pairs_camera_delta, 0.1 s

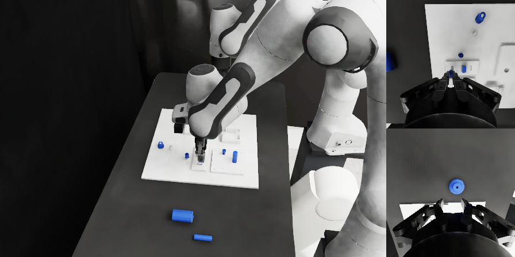R 108 -161 1413, 2 78 63, 99 6 -11, 50. L 27 88 1165, 1 75 66, 12 -65 75, 9. Camera 880, 0 -77 -64

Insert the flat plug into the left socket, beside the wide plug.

R: position x=+20 y=+2 z=+24 rotation rx=+1.0 ry=-1.1 rz=+0.4 grip=+1 | L: position x=-7 y=+2 z=+11 rotation rx=-0.7 ry=-0.6 rz=+0.2 grip=-8
